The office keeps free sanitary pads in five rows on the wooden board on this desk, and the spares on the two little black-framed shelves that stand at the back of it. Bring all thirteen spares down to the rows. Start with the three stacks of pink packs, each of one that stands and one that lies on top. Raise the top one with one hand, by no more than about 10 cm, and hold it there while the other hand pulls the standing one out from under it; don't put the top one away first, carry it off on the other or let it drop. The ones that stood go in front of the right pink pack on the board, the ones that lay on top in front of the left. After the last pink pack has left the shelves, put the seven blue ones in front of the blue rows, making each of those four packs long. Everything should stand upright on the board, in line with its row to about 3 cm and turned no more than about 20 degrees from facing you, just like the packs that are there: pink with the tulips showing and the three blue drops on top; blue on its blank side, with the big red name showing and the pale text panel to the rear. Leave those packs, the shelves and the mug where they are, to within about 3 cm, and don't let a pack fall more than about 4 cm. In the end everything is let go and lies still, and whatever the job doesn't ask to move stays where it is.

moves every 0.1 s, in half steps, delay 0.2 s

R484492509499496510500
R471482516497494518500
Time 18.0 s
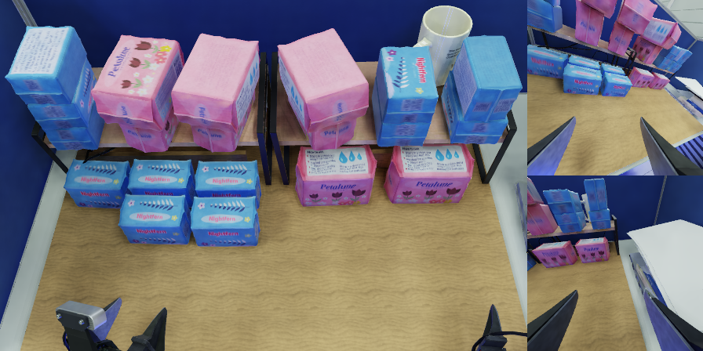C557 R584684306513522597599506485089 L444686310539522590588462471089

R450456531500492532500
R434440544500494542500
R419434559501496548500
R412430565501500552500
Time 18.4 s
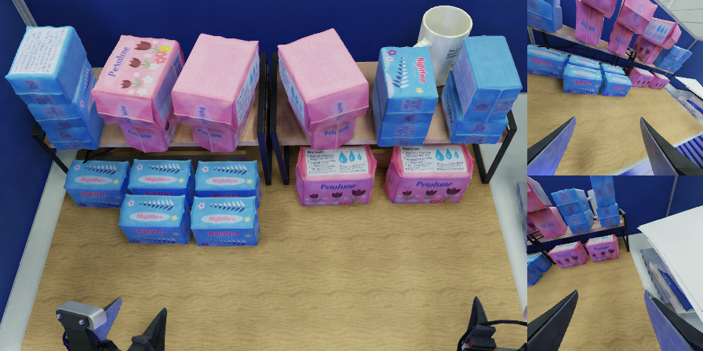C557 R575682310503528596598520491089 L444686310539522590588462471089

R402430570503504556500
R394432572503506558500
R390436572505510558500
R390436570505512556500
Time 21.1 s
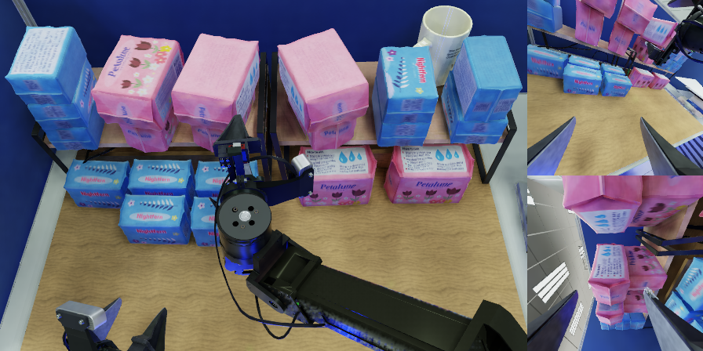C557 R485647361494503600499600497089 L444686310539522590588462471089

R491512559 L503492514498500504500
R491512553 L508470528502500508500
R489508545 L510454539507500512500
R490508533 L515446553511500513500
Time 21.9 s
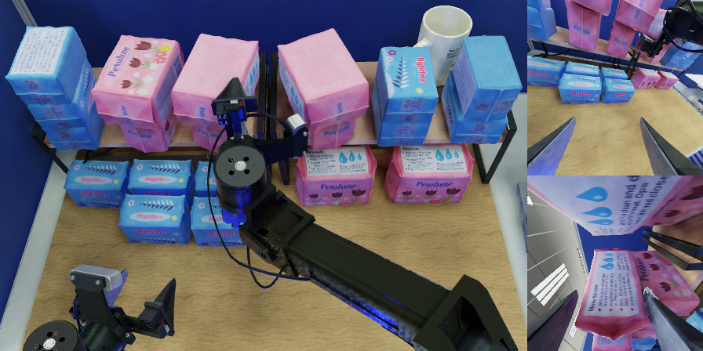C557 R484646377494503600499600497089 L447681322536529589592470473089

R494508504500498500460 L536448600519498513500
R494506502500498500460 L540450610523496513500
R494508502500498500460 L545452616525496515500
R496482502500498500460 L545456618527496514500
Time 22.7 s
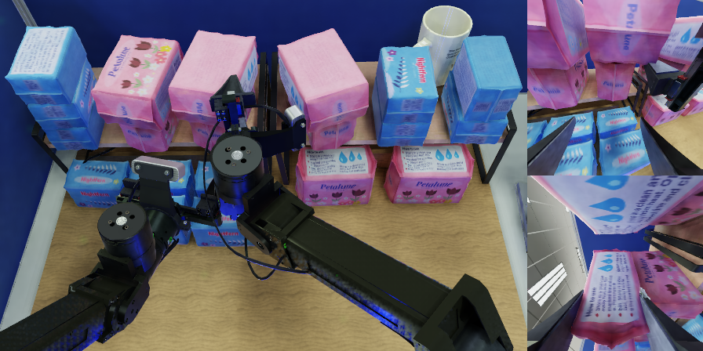C557 R484644378494504600500600496070 L461670360529520594596492472089

R502422496 L507482514508500502500
R498464496 L502486502
R496490498 L502488502
R494500498 L502490502
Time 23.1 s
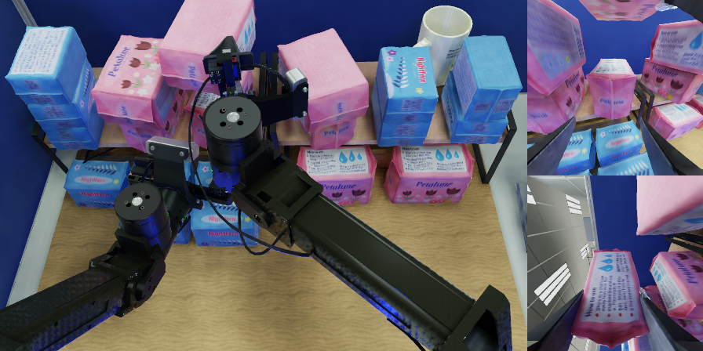C557 R484625378494503600499600497070 L465668369527514595596497474089

R496494498 L502490502
R498488498 L502492502
R498486498 L502496500
R500488498
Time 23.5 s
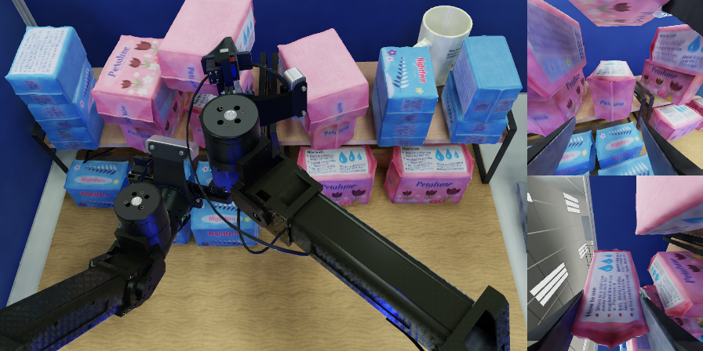C557 R484627378493504600501600496070 L465667369527512596596498474089

R500492498
R500496500
hold
hold
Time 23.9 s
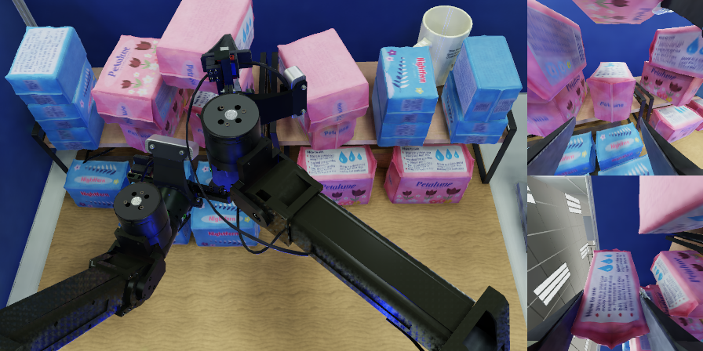C557 R483625378493503600499600497070 L465666369527512596596498473089

L509504518494500502500
L518508535488498503500
L519516545486498503500
L517522547488498503500
L511520545492498500500
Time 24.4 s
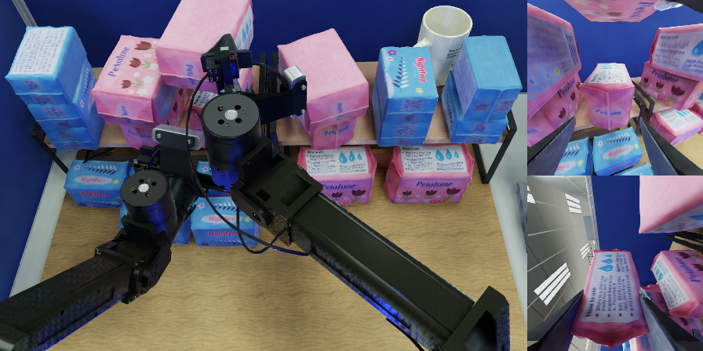C557 R483625378493503600499600497070 L467666374527514595596498473089

L508514542
L504508532
L501506524
L501506516
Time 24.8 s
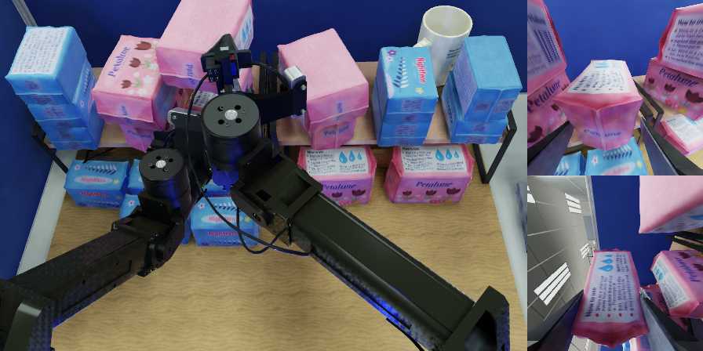C557 R483625378493503600499600497070 L471669381527518595596498473089

L499506510
L498504506498500500460
L496502502498500500460
L498502500498500500460
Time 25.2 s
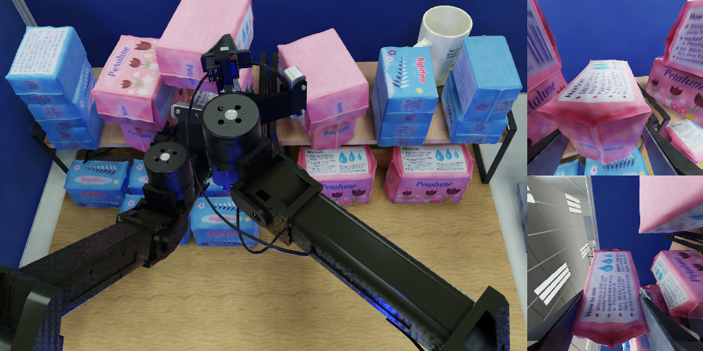C557 R483625378493503600499600497070 L471670385526518595596498474089

L498502500498500500460
L496504500498500500460
L498504500498500500460
hold
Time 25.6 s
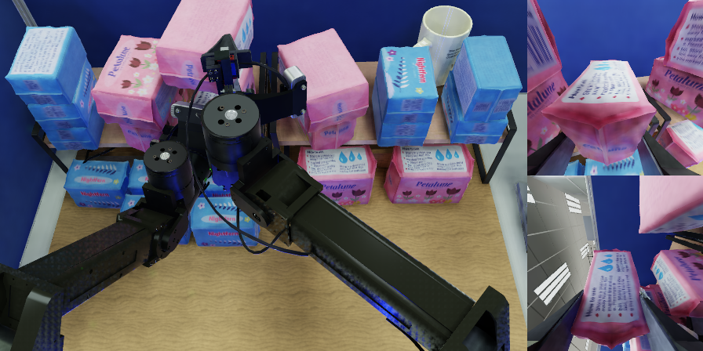C557 R483625378493503600499600497070 L471669385526518595596498474070

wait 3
L492494472
L485486445
L473486409
L470486390
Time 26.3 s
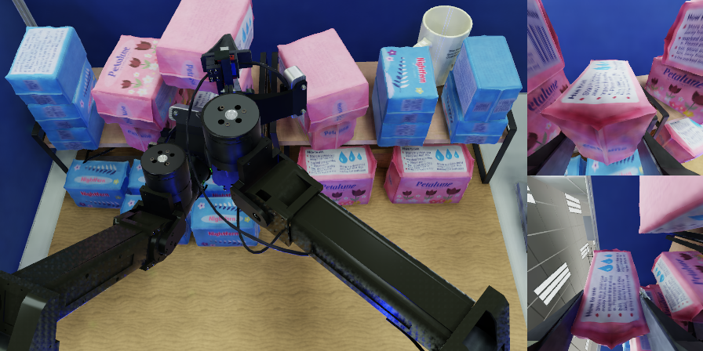C557 R483625378493503600499600497070 L470669382526520594596498474070

L489480386506504498490
L510474391510510497490
L546474387512526497490
L567474384514536497490
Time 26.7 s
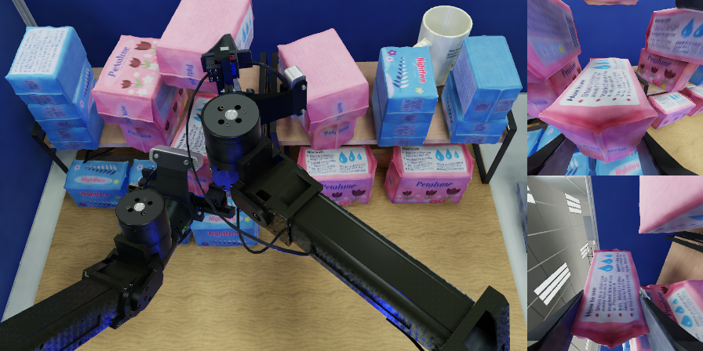C557 R483625378493503600499600497070 L465670363527522594596499473068

L600490398510550497490
L619502415504558498490
L633516442500560498490
L640526466496560498490
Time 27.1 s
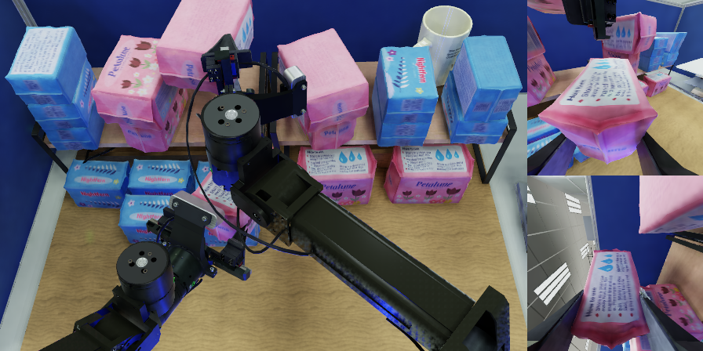C557 R483625378493503600499600497070 L480670340551521583585499448068

L645524484498558494490
L648516490500558492490
L650510489505558490490
L650508487509556489490
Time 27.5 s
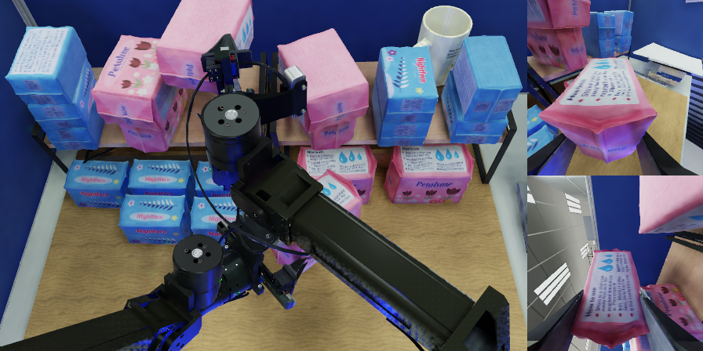C557 R483625378493503600499600497070 L507680334578529556560494420068

L649510481513558487490
L647510480517558485490
L627516477519554485490
L609522472519548485490
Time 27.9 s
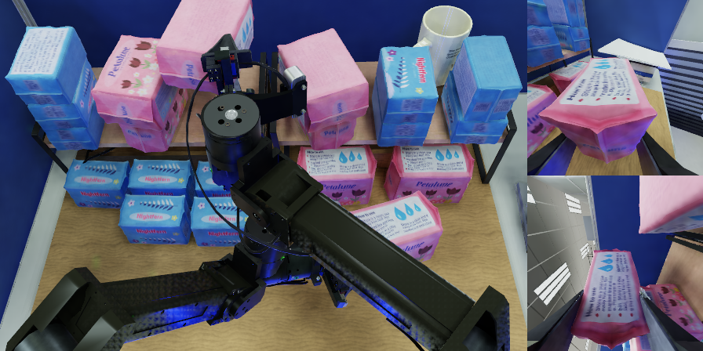C557 R483625378493503600499600497070 L532687333592527529532492406068

L575524476515536487490
L547524481511524489490
L524520491509514489490
L514520495509506489490
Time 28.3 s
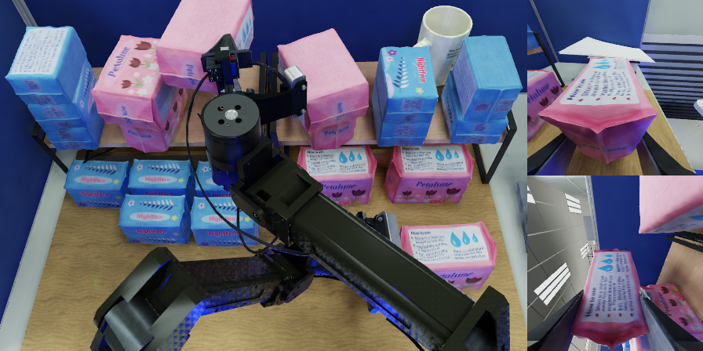C557 R483625378493503600499600497070 L553697330598521501502496400068

L510514495509504489490
L508508498510504491490
L508496498508504492490
L506490498508504492490
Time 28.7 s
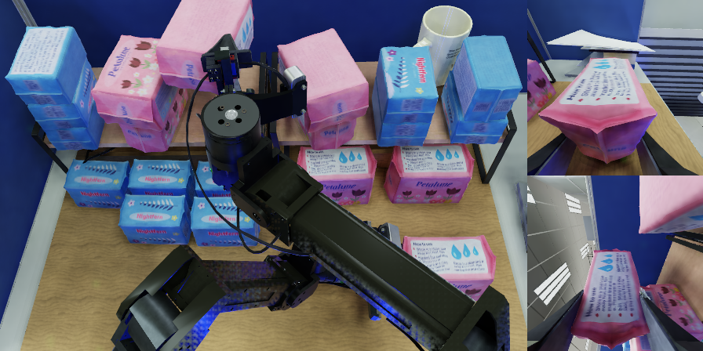C557 R483625378493503600499600497070 L555705329598521498499497400068

L504488498508502492522
L504488496506502494522
L504488496506502494517
L504494496
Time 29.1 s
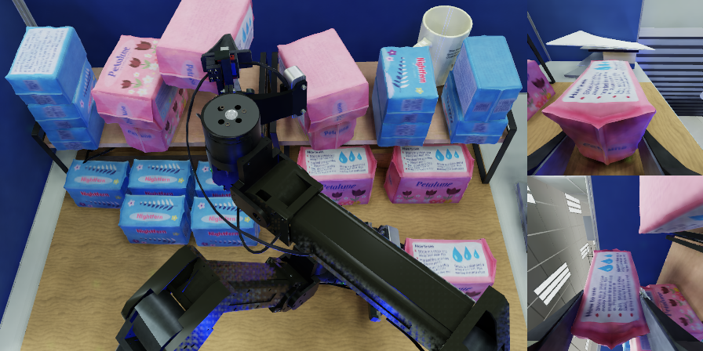C557 R483625378493503600499600497070 L555706329598519498498498400072

L504494496
L502494496
L502496496
L502498496
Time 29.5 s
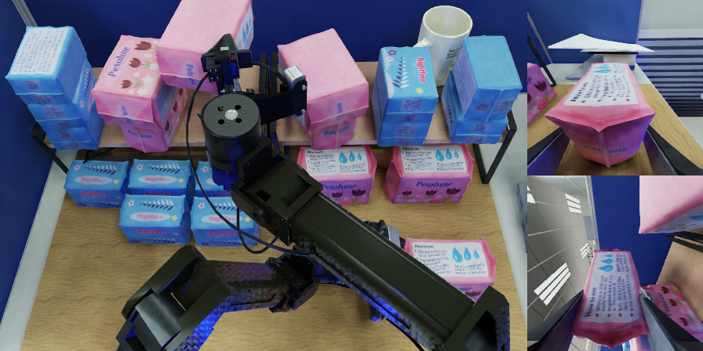C557 R483625378493503600499600497070 L555705329598517498498500400088

hold
hold
hold
hold
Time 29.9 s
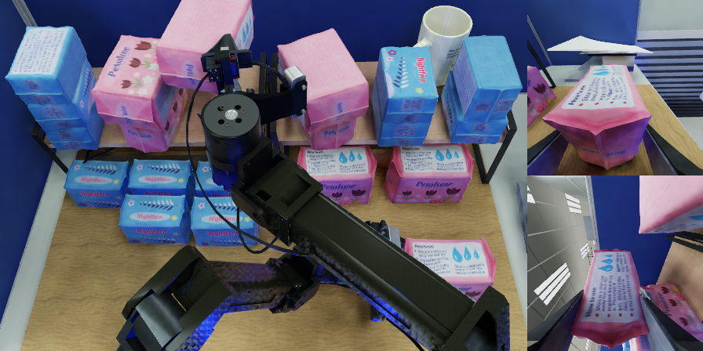C557 R483625378493503600499600497070 L555704329599516498498501400088

L472496502
L442492503
L412474511500498500500
L397458516502494500500
L389446518502484504500
L385438519500474508500
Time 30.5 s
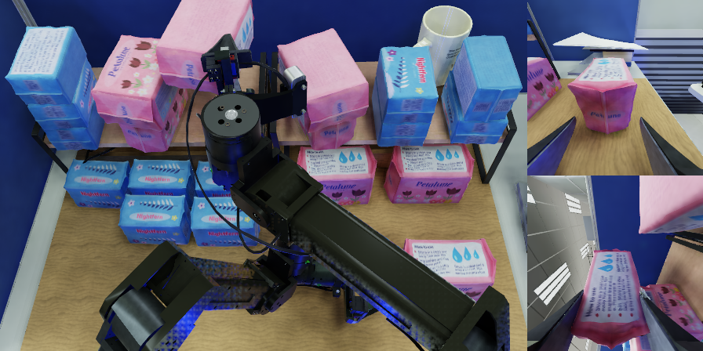C557 R483625378493503600499600497070 L543704329598518498499499400088

L381436523499466510500
L375446527497460512500
R497500474 L373454527495456512500
R495500450 L371458527495454512500
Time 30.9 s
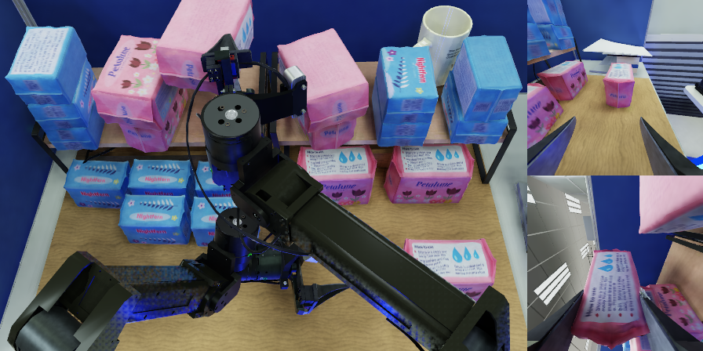C557 R483625378493503600499600497070 L520692331596522515515499401088

R494504434498502496490 L369460528494452508500
R500508434493504490490 L367464526492450506500
R514542431480510469490 L367466524492450504500
R524572425467514450490 L365466524494448504500
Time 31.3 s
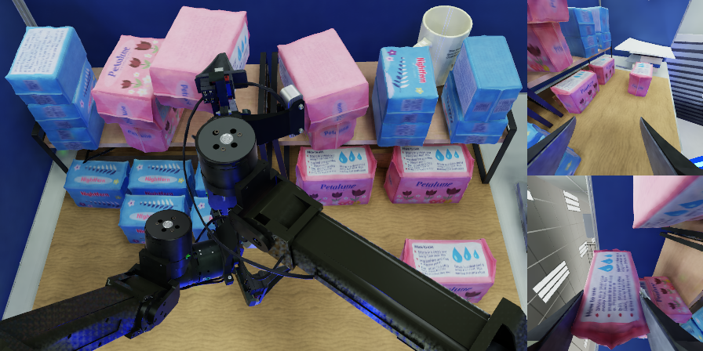C557 R482626370492504600500600496070 L498683335589527538539500408088

R533600416460516432490 L363468520494446502500
R543616409455514422490 L363470518494444500500
R557618409459516418490 L362472512494444498500
R569616410463516418490 L360472510496442498500
